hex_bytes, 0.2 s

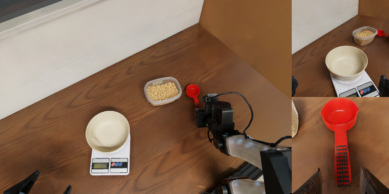R 241 736 341, -11 65 75, 99 4 11, 39. L -236 516 36, 34 23 91, 93 5 -36, 87. Camera 792, 0 88 48, 100 0 0

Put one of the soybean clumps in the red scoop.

92176C7DB83B70A7A88D68058057FE800800800045
